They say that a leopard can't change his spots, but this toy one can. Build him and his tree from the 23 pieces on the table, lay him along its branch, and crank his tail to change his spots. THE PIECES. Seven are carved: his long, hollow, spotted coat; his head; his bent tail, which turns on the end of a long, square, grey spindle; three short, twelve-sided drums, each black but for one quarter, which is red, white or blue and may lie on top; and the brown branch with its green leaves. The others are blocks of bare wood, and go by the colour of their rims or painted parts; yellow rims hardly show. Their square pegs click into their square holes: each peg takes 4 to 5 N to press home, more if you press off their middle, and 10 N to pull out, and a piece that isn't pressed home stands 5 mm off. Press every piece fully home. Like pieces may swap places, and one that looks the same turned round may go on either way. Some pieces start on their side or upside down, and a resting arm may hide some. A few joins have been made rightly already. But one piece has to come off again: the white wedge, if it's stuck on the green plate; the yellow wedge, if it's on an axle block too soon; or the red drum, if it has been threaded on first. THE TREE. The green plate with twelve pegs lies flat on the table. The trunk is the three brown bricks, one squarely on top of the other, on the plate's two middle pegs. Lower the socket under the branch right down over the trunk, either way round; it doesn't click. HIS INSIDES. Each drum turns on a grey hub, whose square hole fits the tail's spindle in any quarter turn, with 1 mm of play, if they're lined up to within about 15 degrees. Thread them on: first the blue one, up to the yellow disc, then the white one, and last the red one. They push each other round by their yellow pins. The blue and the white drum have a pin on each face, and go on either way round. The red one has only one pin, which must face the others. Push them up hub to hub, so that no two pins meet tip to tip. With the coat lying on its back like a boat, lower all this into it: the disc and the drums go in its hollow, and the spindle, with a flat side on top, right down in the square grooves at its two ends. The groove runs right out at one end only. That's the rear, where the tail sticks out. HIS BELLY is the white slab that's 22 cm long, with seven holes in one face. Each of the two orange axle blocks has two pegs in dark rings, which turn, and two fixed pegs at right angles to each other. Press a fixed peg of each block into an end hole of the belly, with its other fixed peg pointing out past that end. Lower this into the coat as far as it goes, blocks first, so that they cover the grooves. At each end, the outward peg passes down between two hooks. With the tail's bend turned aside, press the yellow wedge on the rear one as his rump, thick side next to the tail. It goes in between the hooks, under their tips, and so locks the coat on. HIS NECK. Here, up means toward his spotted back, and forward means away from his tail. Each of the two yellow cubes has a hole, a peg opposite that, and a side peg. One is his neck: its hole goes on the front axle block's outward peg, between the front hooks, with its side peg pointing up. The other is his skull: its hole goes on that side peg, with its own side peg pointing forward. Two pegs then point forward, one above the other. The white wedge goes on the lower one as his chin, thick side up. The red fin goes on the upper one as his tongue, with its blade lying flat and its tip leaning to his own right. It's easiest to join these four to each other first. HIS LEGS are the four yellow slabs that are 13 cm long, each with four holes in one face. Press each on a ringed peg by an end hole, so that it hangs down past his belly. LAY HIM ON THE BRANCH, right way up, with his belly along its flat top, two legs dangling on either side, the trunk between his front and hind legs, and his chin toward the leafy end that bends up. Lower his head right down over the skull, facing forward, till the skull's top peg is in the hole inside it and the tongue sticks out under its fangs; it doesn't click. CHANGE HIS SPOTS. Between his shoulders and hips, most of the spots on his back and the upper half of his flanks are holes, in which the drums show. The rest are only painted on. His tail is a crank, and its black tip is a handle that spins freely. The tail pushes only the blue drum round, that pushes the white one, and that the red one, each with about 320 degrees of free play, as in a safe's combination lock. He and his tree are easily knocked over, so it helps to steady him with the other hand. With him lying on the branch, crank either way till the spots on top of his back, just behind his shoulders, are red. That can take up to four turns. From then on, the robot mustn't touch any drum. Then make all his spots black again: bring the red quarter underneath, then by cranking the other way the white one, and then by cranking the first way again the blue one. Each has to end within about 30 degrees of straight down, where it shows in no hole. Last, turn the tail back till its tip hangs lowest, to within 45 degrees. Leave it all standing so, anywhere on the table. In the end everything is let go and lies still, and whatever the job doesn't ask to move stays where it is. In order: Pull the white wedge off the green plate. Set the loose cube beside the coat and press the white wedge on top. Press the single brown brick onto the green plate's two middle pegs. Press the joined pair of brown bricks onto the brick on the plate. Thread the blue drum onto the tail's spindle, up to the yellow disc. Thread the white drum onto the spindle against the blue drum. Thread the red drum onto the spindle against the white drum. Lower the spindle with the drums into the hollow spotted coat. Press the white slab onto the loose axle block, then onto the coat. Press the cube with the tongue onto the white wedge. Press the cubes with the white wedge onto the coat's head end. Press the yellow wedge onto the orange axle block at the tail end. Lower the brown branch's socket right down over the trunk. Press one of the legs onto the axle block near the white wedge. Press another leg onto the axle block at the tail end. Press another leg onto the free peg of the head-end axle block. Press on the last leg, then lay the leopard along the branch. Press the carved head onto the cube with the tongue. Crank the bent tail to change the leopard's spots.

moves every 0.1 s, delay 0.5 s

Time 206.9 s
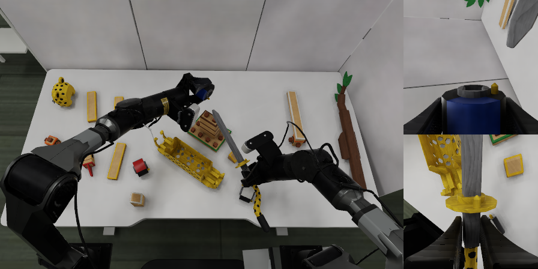C564 R532678306458589518579526555016 L507657362575534556476594476052

R500501502 L503509490503509502490
R500501502 L505508488503508501490
R500501502 L504507491502506501490
L504506491501504500490
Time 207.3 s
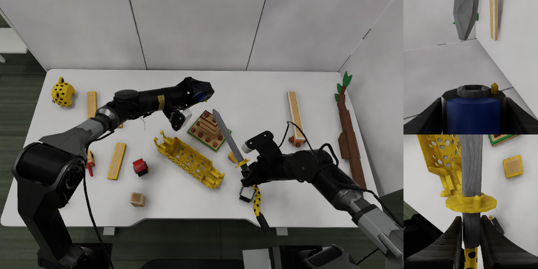C564 R532678306458589519580526555016 L507662362584534543465593496052

L504506490
L505507489
L507505488
L507503489
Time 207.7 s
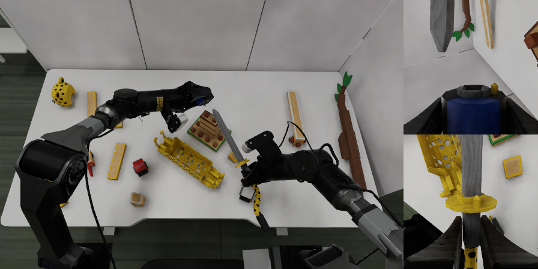C564 R532678306458589519580526555016 L507665360587535536461592505052

L506501492
L504499494
L503498495
L503498495
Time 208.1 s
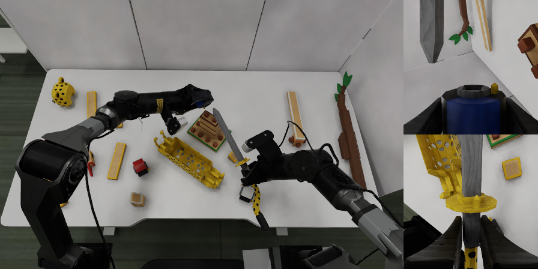C564 R532678307458588520580526554016 L507667359587535535460591507052

L503499495
L503499495
L503499496
L502499497
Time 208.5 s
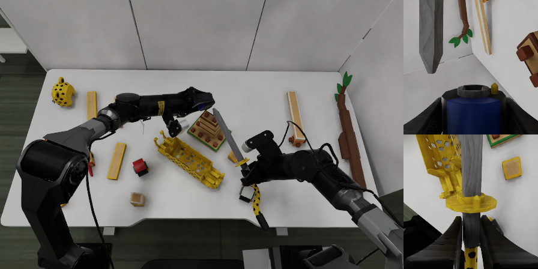C564 R532678307458588519580526554016 L508668357587535534460592507052

L502499497
L502499497
L502499497
L502499497
L502499498
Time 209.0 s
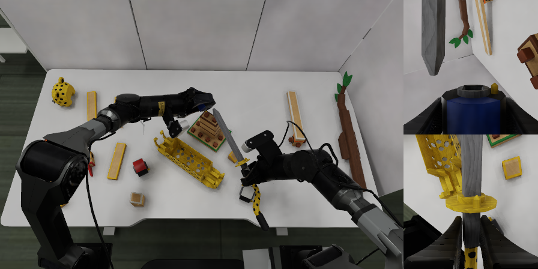C564 R532678307458589519580526554016 L508668357587535534461592506052

L501499498
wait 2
R500501500501501497490 L501499499
R501501499502502494490 L501499498
R501502499503503491490 L502500498
R501501500504503489490 L502500497
R501500501504504488490 L502500497499500500490
R501498503505504488490 L501500498
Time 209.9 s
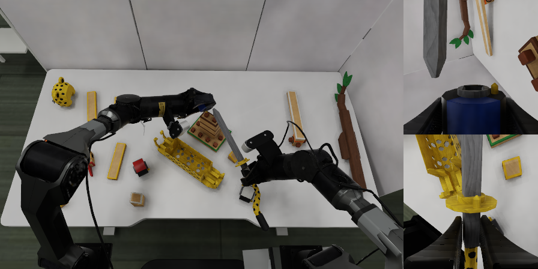C564 R532678307458589519580526554016 L509668356587535534461592506052

R501498503505504490490 L501500498
R501499502504504490490 L501501499499499501490
R501499501502503493490
R501498501501502496490
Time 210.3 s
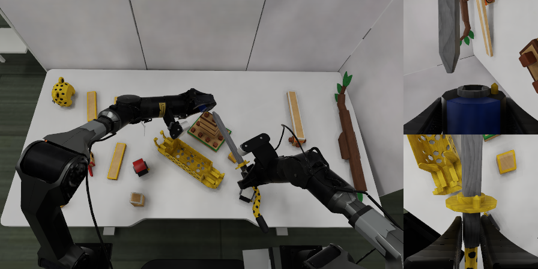C564 R532679306466592521583519553015 L509668356588535534461592506052

R501497501 L499502501
R501497501 L499502501
R501497501
R501497501
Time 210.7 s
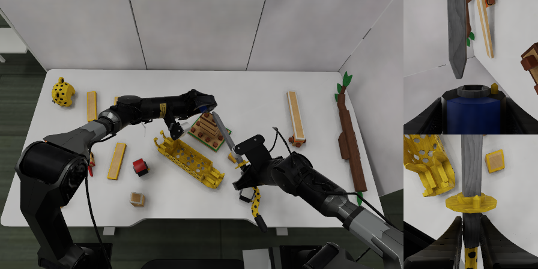C564 R532680306478594527586506550015 L510667355588535533461592507052

R501497501
R501497501
R501498501
hold
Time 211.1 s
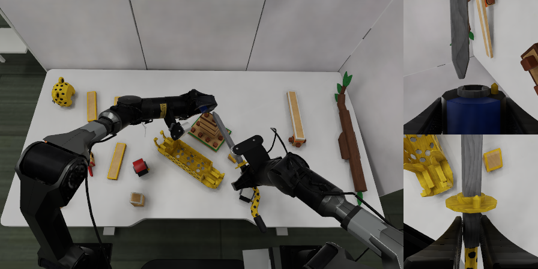C564 R532680306480594527587504549015 L510667355587535534461592506052

hold
hold
L502493499
L505486498501501500490
L504489498
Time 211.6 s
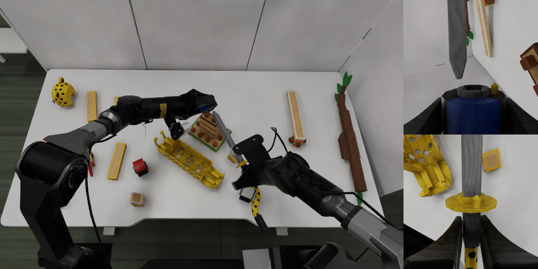C564 R533680307481594527587503549015 L510668355587535534461592505052

L503493499
L501497501
L501498501
L501498501
L501498501
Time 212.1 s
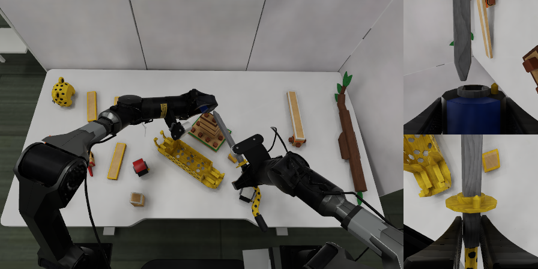C564 R533680307481594528587503549015 L510667355587536534460592505052

L500498502
L500498502
L500498502
L500498502
L500498502
L500498502
L500498502
L500498501
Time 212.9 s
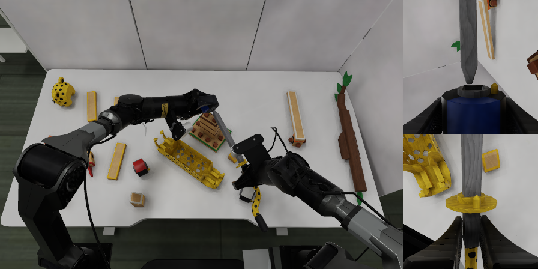C564 R533679307481594528587503549015 L511666354587536533460592506052

hold
hold
hold
L502499502499499500490
L504500503
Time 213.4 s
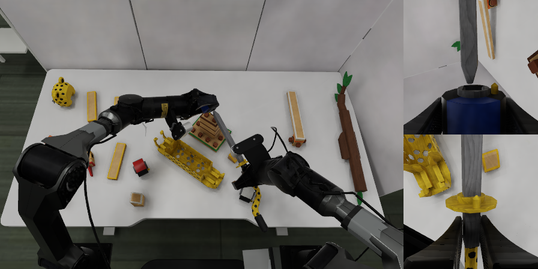C564 R533679307481594528587503549015 L511665354587536533460592506052

L504500500
L503502496
L503503494
L503504493
L503505492
L503505491
L504505490
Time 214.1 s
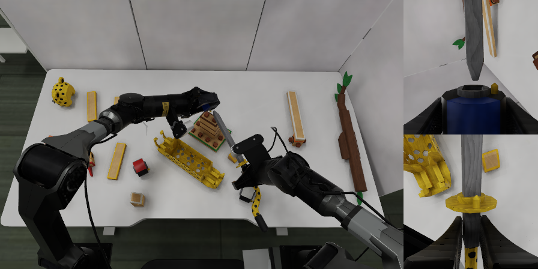C564 R533679307481594528587503549015 L512664355587535534460592507052

L504505490
L504505490
L504506490
L504505491
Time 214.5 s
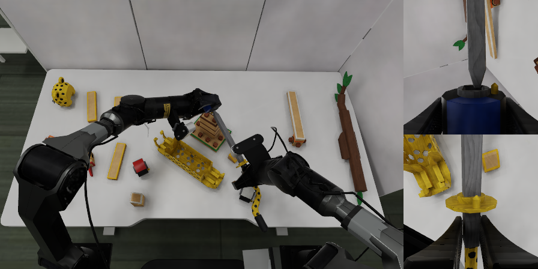C564 R533679307481594528587503549015 L513664353587535534461592506052

L504504490
L505504489
L505504489
L506504488
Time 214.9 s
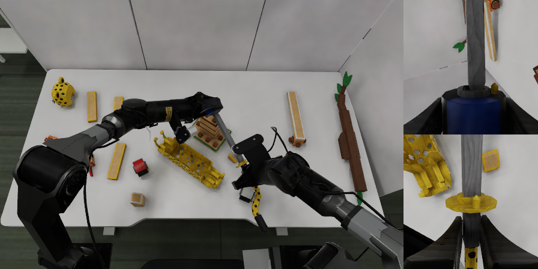C564 R533679307481594528587503549015 L514665351587535534460592506052

L506503488
L505503489
L505503489
L505503488
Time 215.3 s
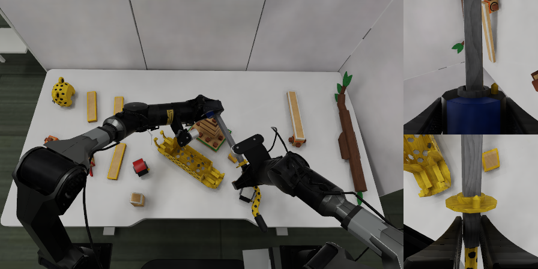C564 R533680307481594527587503549015 L514666350587536535460591506052

L505503489
L505503489
L505503489
L505503489
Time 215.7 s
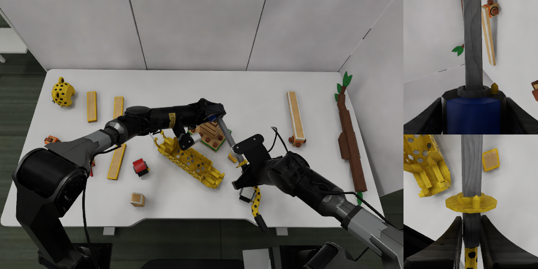C564 R533680307481594527587503548015 L516667347587536535460591506052

L506503488
L506504488
L505503488
L506503488
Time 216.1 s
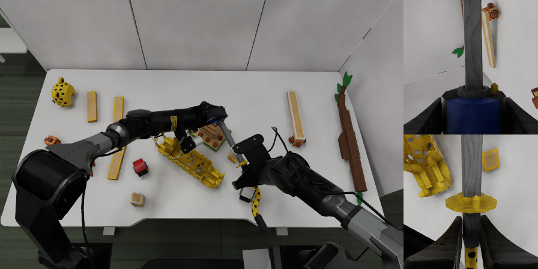C564 R533679307481594527587503548015 L517667345587536535460591506052

L506504488
L505504488
L506503488
L506503487
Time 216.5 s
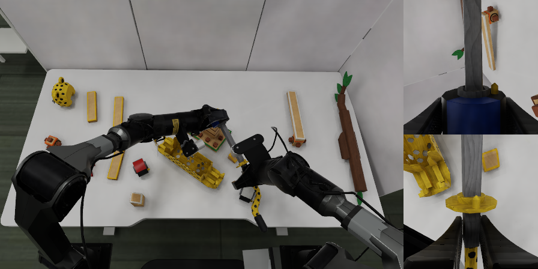C564 R533679307481594527587503549015 L518668343587536535460591506052

L507504486499502499490
L507503487
R498499501 L507502488
R498498501 L507502488499503499490
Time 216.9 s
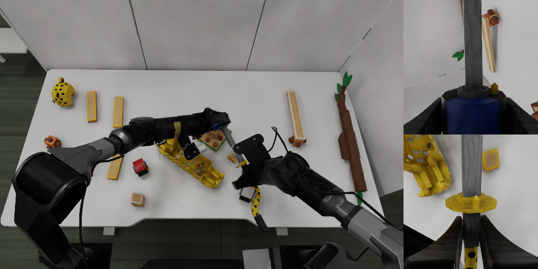C564 R533679307481594527587503549015 L519668341586536535460591506052

R498498501 L507502488499503500490
R498498501 L507502488499503500490
R497498501 L506502489499503500490
R497498501 L506502488499503499490
